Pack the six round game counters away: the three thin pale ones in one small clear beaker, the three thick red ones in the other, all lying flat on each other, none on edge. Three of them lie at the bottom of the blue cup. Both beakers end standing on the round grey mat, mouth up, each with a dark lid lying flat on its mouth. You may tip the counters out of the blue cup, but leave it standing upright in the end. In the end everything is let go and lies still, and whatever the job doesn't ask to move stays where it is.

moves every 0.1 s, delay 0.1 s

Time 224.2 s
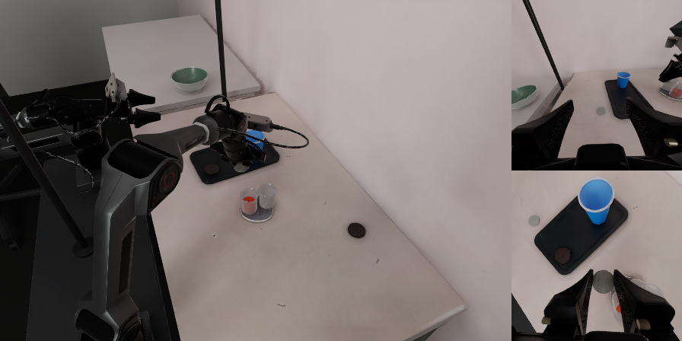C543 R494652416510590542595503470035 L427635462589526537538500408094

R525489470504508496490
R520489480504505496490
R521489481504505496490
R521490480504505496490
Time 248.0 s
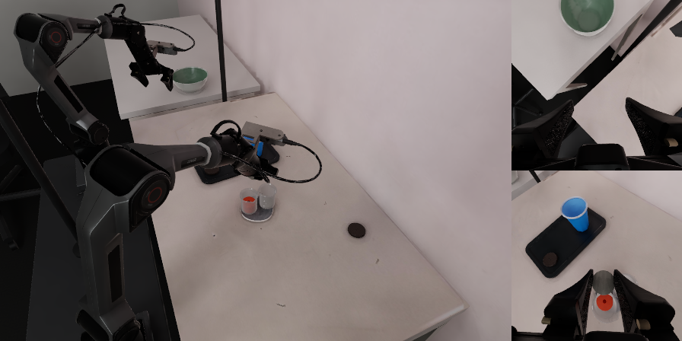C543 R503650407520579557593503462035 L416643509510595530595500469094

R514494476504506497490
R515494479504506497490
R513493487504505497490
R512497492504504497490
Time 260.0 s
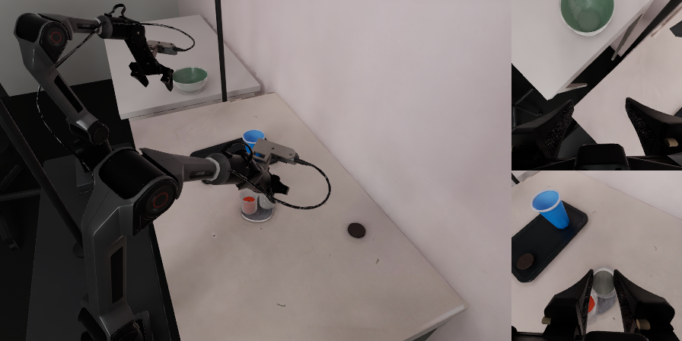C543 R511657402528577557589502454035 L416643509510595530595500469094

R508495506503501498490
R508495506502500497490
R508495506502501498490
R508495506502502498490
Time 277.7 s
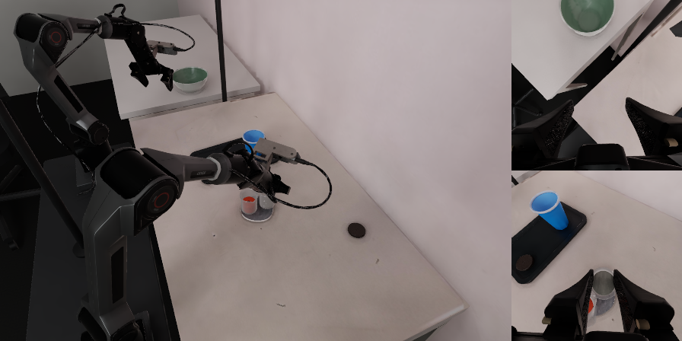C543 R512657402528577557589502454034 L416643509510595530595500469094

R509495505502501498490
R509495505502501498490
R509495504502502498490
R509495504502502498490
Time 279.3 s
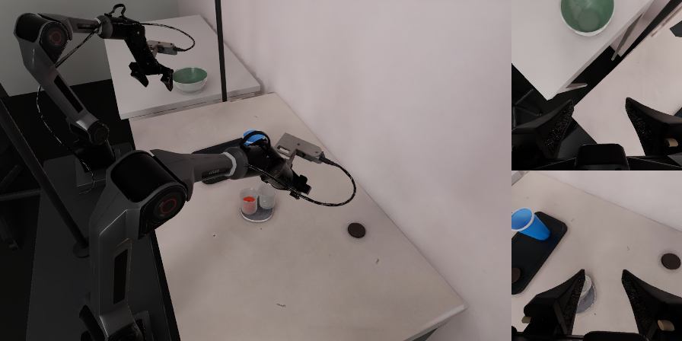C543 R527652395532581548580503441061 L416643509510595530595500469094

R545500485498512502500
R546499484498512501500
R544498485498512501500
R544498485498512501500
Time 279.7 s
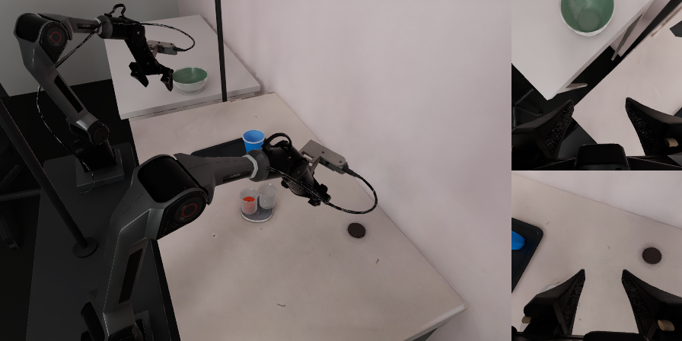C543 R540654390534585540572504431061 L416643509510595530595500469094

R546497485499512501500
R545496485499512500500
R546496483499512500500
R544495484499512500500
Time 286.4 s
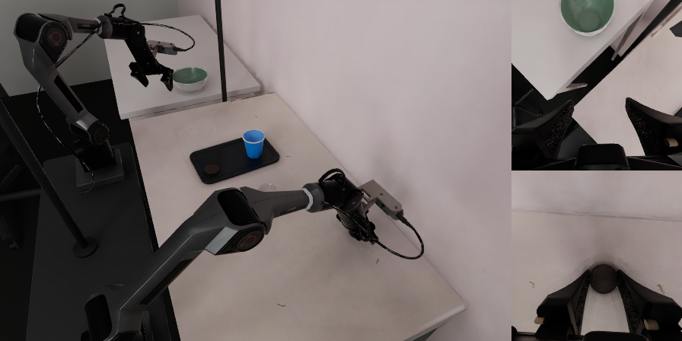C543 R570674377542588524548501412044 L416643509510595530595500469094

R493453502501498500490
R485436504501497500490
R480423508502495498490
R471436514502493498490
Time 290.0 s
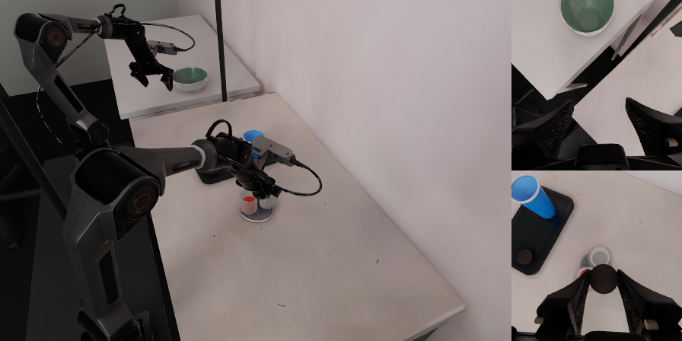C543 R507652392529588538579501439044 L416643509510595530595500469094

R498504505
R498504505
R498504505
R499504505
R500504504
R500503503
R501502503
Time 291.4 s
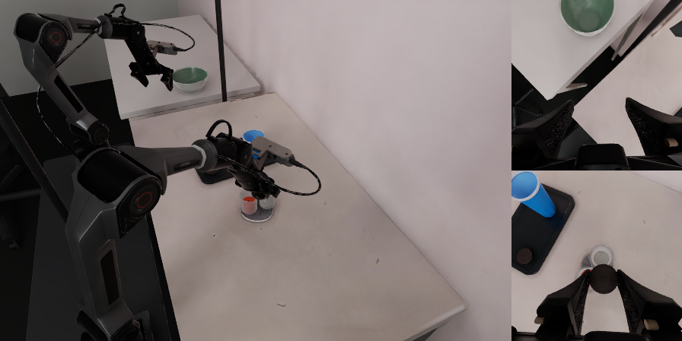C543 R506654393528588537579501439044 L416643509510595530595500469094

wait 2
R504501507
R507502512
R508503513
R506503511
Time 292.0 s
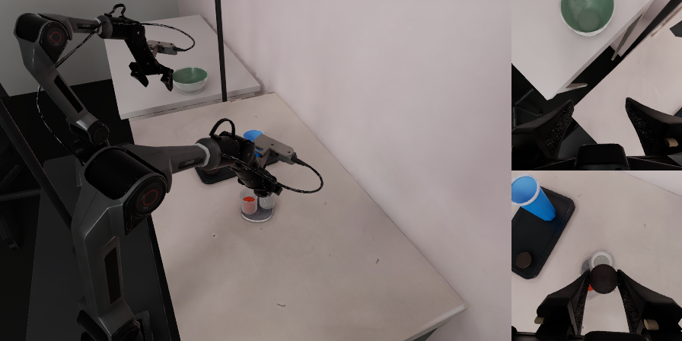C543 R509654397529588538579501439044 L416643509510595530595500469094

R503502506
R501502504
R502502503500500500490
R503503504
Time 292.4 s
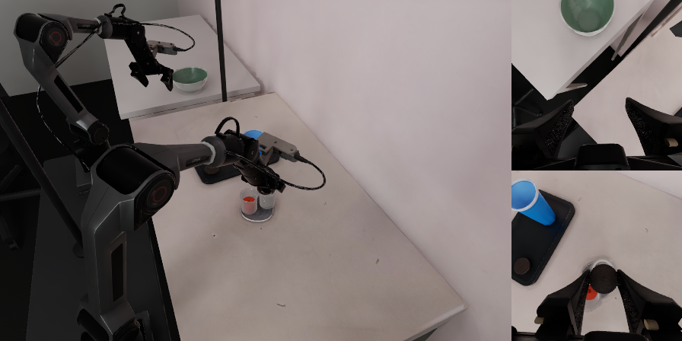C543 R510655399529588538579501439044 L416643509510595530595500469094

R503503505
R504501506
R503499504
R502497502
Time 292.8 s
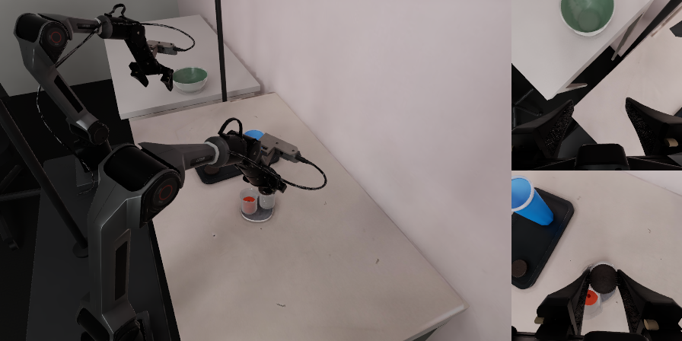C543 R511657400528588538579501439044 L416643509510595530595500469094

R501497501
R500497500
R500497500
R500497500
R500496500
R500497500
R500497500
R500497500
R500497500
R500496500
R500497500
R500497500
R500497500
R500497500
R500497500
R500497500
R500497500
R500498500
R500498499
R500498499
R500498499
R500498499
R500498499
hold
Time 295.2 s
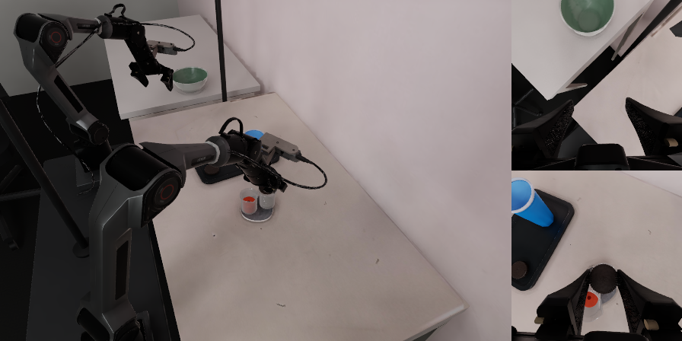C543 R511657401529588538579501439044 L416643509510595530595500469094

hold
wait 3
R500504499
R500507499
R500507499
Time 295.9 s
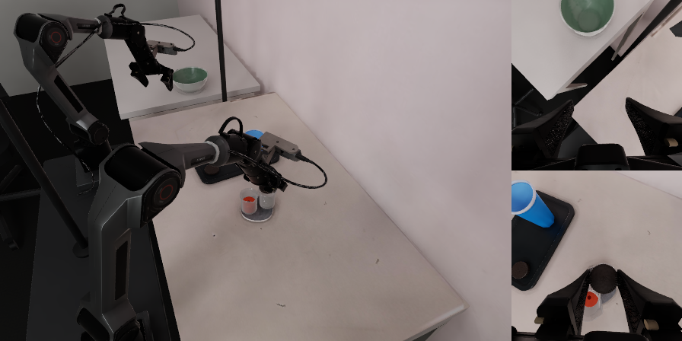C543 R511656401529588539579501439044 L416643509510595530595500469094

R500507499
R500506499
R500505499
R500505499
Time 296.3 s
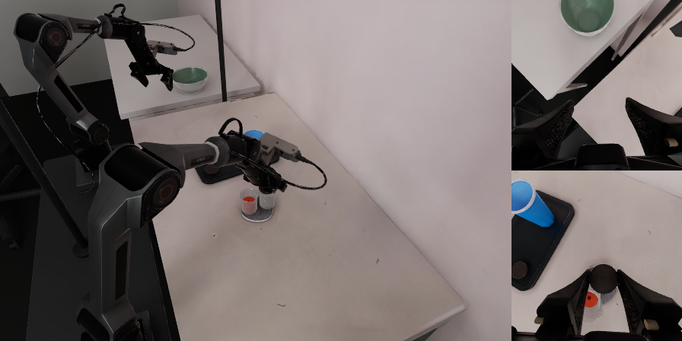C543 R511657401529588539579501439044 L416643509510595530595500469094

R500505499
R501504499
R501504499
R501503499
R501503499
R501503499
R501504499
R501503499
R501503499
R500503499
R501503499
R501503499
R501503499
R501503499
R501503499
R500502499
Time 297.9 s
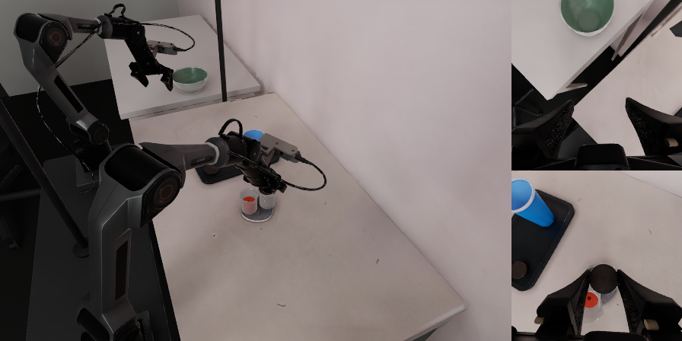C543 R511658401529588539579501439044 L416643509510595530595500469094

R500502500
hold
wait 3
R500500500500500501514
R500500500500500501513
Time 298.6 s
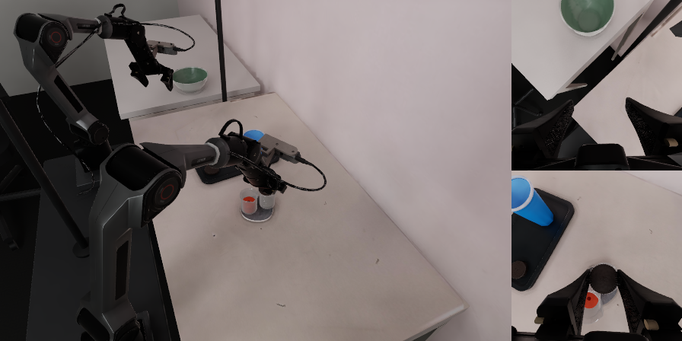C543 R511658401529588539579501439046 L416643509510595530595500469094

R500500500500500500508
hold
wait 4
R494485504
R488472509501499500500
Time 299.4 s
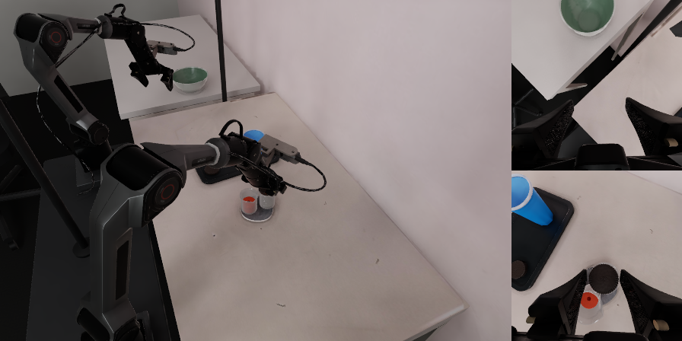C543 R511658401528588538579501439056 L416643509510595530595500469094

R478473517502498499506
R470477525503497498506
R469486525503498498500
R468491525503498498500
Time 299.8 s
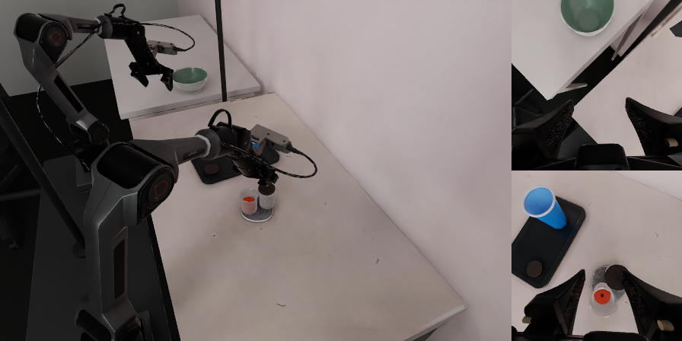C543 R503653407528587540581501441061 L416643509510595530595500469094

R468492526503498498500
R468493527504498497500
R467495529504498497500
R467496530504498497500
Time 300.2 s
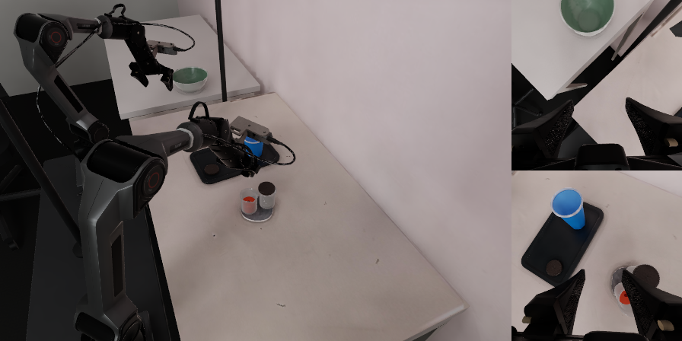C543 R494652414529586542581501442061 L416643509510595530595500469094

R468496529504498498500
R468495530504498497500
R467494530504497497500
R468494529503497497500
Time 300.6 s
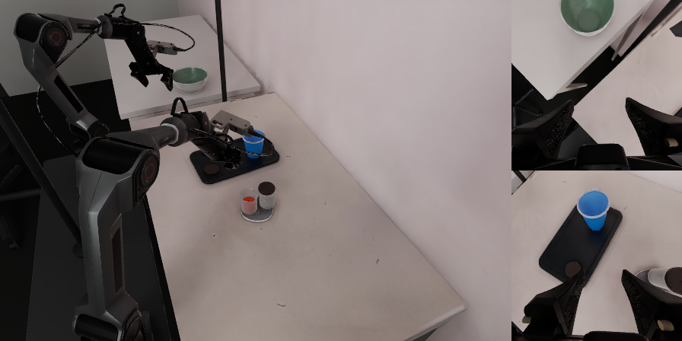C543 R481653424529584546582502443061 L416643509510595530595500469094

R469500528503497497500
R472505525502498497500
R477506520502499497500
R486509515502499497500
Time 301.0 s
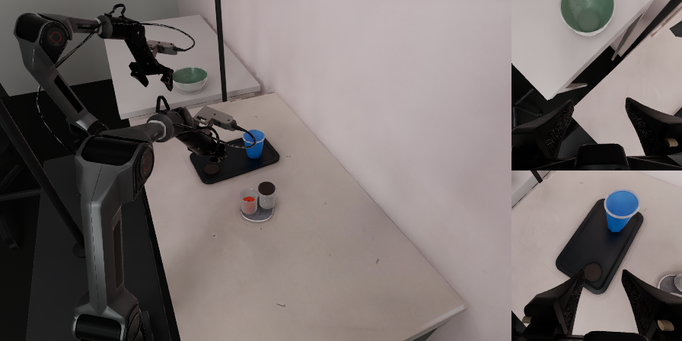C543 R473655431529583548584502445061 L416643509510595530595500469094

R493509510502499498500
R497508508
R498507505
R497506503
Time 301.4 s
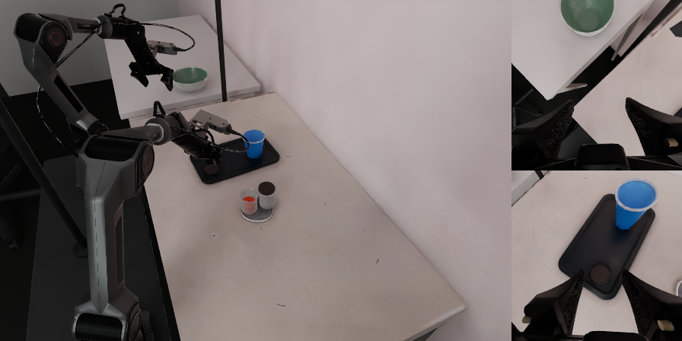C543 R470660434530582549583503445061 L416643509510595530595500469094

R497506502500499497500
R497505502500499497500
R497505502500498497500
R497505501
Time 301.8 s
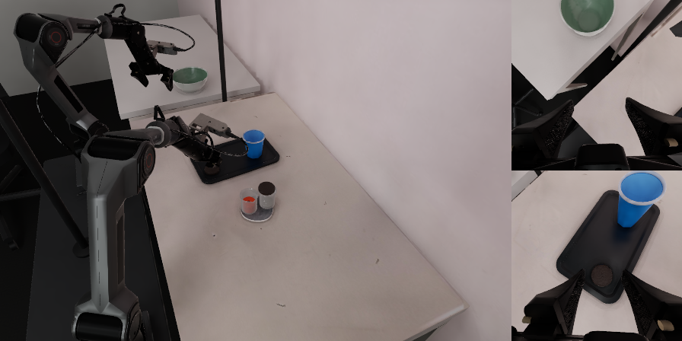C543 R469663434530582549583503445061 L416643509510595530595500469094

R498503501
hold
R499497500
R499496500
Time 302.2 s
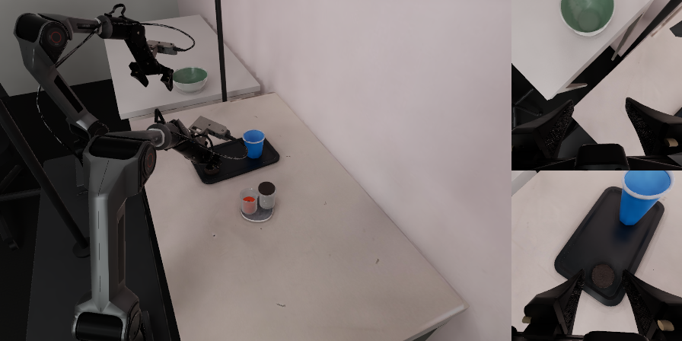C543 R469665435530581550584503445061 L416643509510595530595500469094

R499496500
R499496500
R499496500
R499496500
R499497499
R500497499
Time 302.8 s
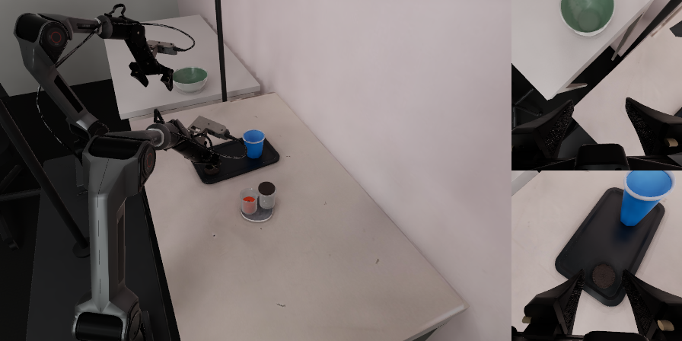C543 R469665435531581550584501446061 L416643509510595530595500469094

R501498499
R501498498
R501498498
R501498499
R501497499
R501497499
R501497499
R501497499
R501497499
R501497499
R501498499
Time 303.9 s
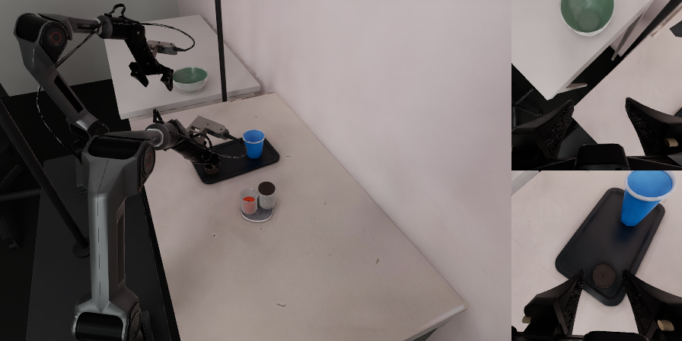C543 R469665435531581550584501446061 L416643509510595530595500469094

R501497499
R500497500
R500498500
R501498500
R501497500
R502506501
R504513502500501500500
R504517502
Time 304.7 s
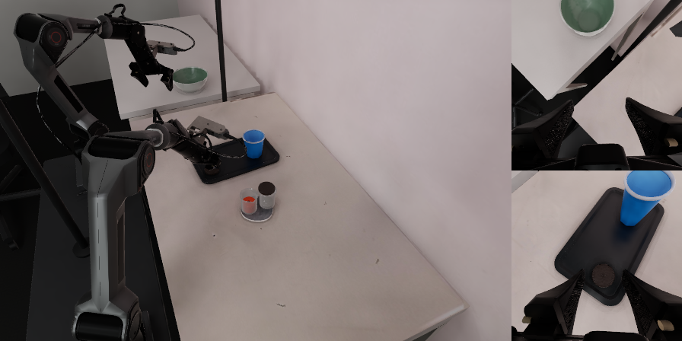C543 R469665435531581550584500446061 L416643509510595530595500469094

R503520501
R503518501
R504515500
R504514498
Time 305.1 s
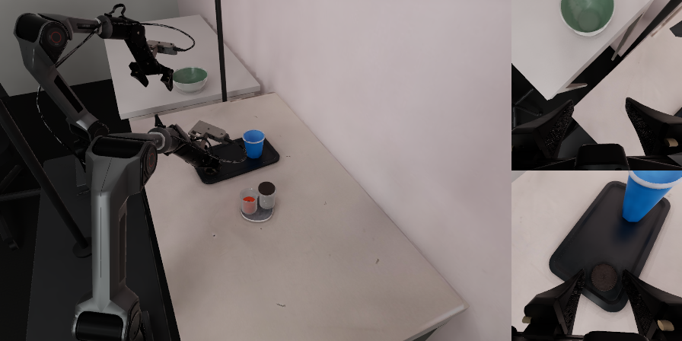C543 R469670435532581550584500446061 L416643509510595530595500469094

R504513497
R503513496
R503514496
R504511496
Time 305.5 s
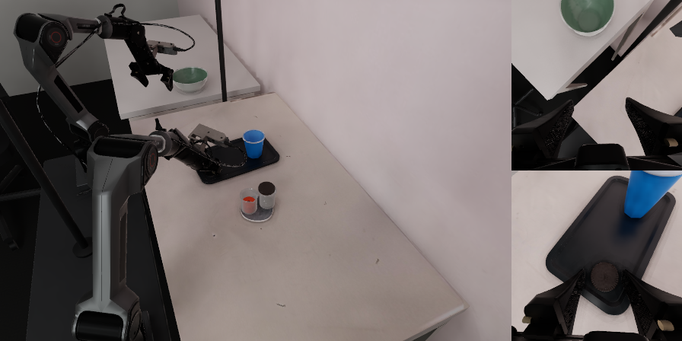C543 R469672435531581550584500446061 L416643509510595530595500469094

R504509497
R504508497
R504508496498502500470
R504508497498501500470
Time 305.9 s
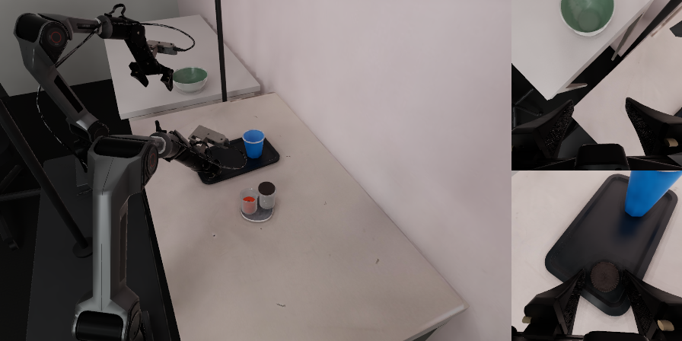C543 R469673435531580551584501446048 L416643509510595530595500469094

R504508496498501500483
R505508496498501500488
R505508496498502501488
R504508496498501500488
R504508496
R504508496
R504508496
R504508496
R504507497
R503507497
R503506497
R503506497
R503506497
R503506497
R503506497
R503506497
R503506497
R502505497
R502505497
R502505497
R503481495500503500490
R505457493502504500490
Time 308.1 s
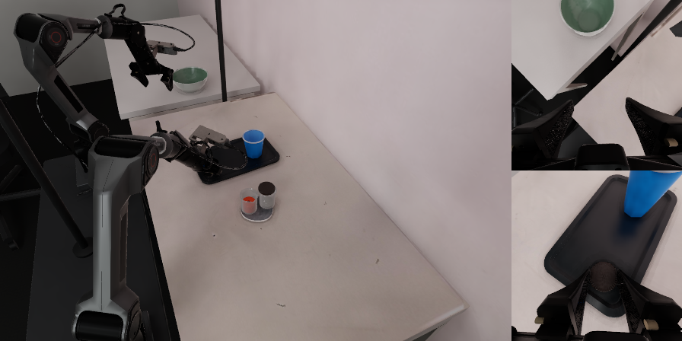C543 R469673435531580551584501446044 L416643509510595530595500469094

R511455481501507500490
R514455473503508500490
R514463470503508500490
R514470467503508500490
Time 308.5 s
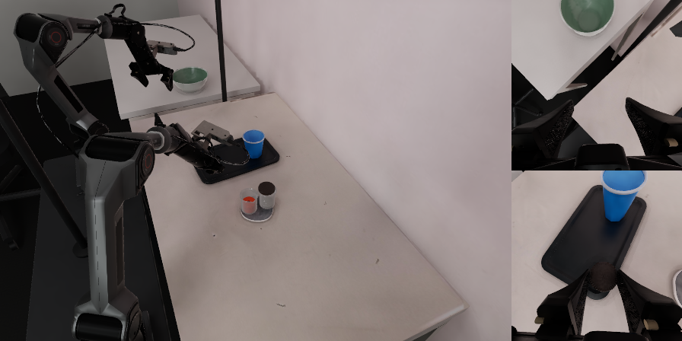C543 R473664427535581546580500440044 L416643509510595530595500469094

R515473466503508500490
R516473466503507499490
R511478477503505499490
R511478477502505499490
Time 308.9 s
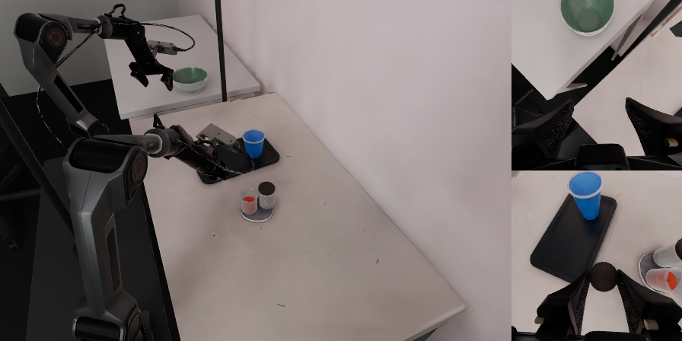C543 R479658414540582542573500431044 L416643509510595530595500469094

R513478473502505499490
R516476467502506499490
R511481476502505499490
R510483477501505499490
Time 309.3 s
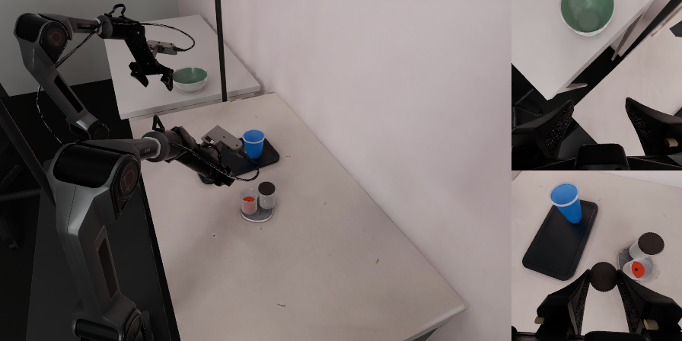C543 R484654405543581540568500427044 L416643509510595530595500469094

R509485478501504499490
R509485478501504500490
R509487480501504500490
R507489484
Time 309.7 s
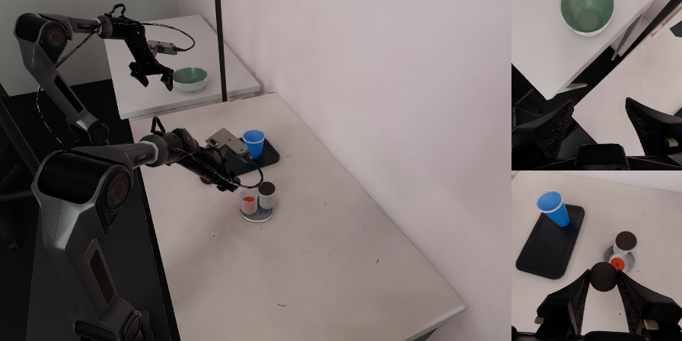C543 R488650397545581538563501422044 L416643509510595530595500469094

R503492491
R501497494501500499490
R501500495
R501501495501501499490
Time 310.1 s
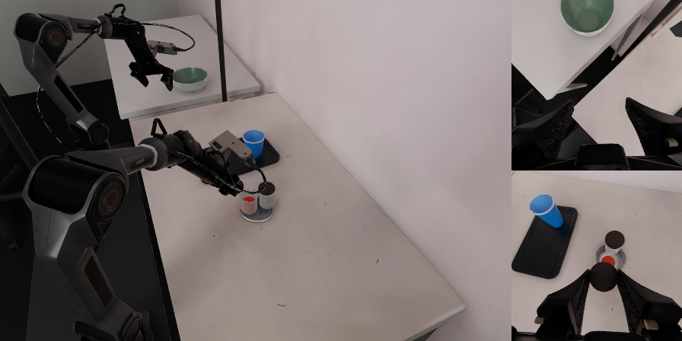C543 R490649393546581536561500421044 L416643509510595530595500469094

R502500497
R502499499
R502499499502500499490
R502498500
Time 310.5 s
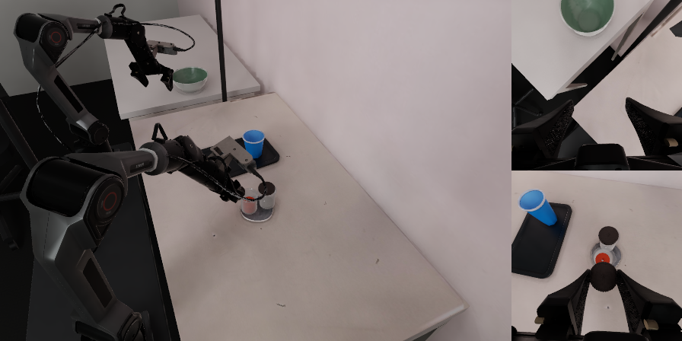C543 R491651390547582534559500419044 L416643509510595530595500469094

R501497502
R499496504502498499490
R499496505502498499490
R498496505502498499490
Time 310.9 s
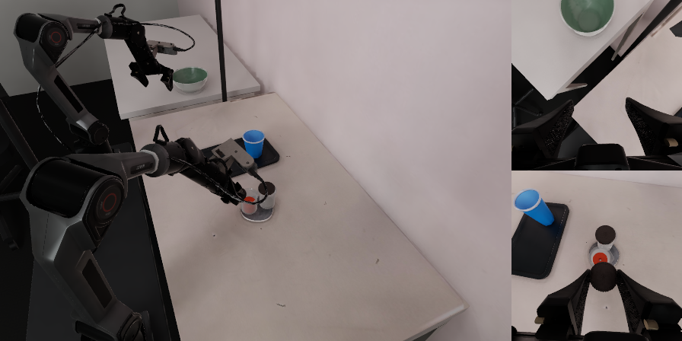C543 R491651389547582534558500419044 L416643509510595530595500469094

R498496505502498499490
R498496505502498499490
R498495505502498499490
R498495505502498499490
R499495505502498499490
R499496505502498499490
R498496505502498499490
R498496506502498499490
R498496505502498499490
R498496505502498499490
R498496505502498499490
R498495506502498499490
R498495506502498498490
R498495506502498498490
R498496506502498499490
R498496505501497499490
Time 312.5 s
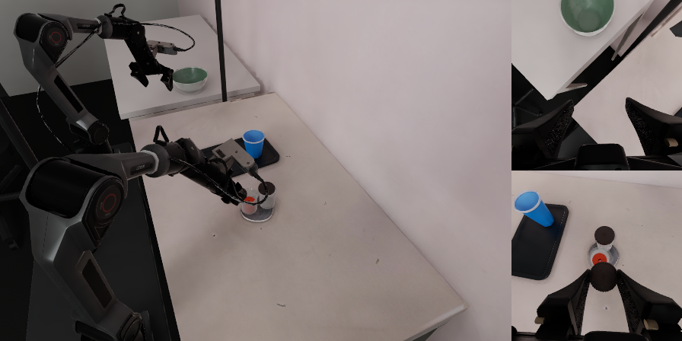C543 R492651388548581534558500418044 L416643509510595530595500469094

R497496505501497499490
R497496506502498499490
R497496506
R497496505
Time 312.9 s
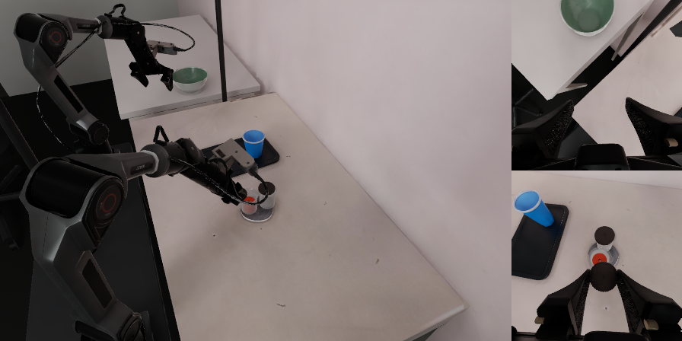C543 R492651388548581534558500418044 L416643509510595530595500469094

R497496505502497499490
R504498510501498499490
R510499514
R511500515
R509502516502497499490
R507502516502497499490
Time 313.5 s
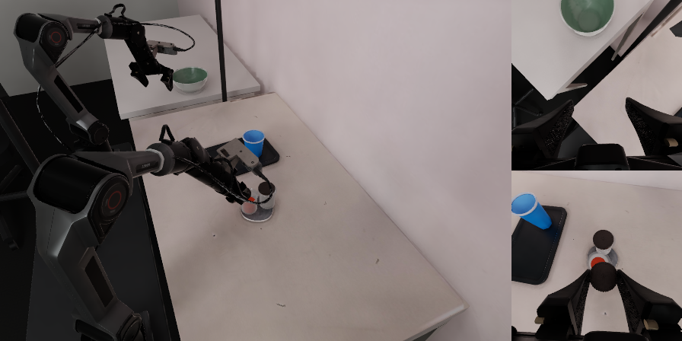C543 R495652390548581533557500418044 L416643509510595530595500469094

R506502516503497499490
R505500515502497499490
R504500514502497499490
R504500513502497498490
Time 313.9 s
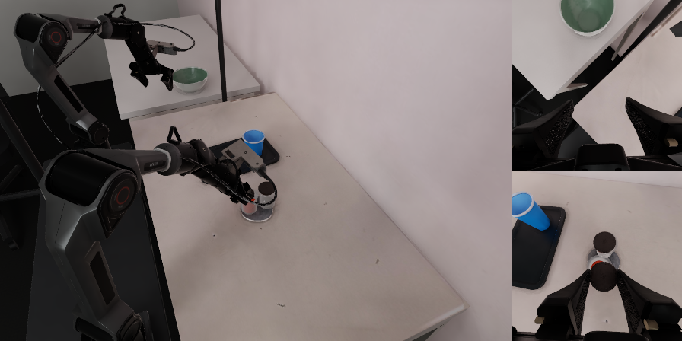C543 R497654392547581533558500418044 L416643509510595530595500469094

R504502513502497499490
R503501512502497499490
R502499511503498499490
R501496511503498499490
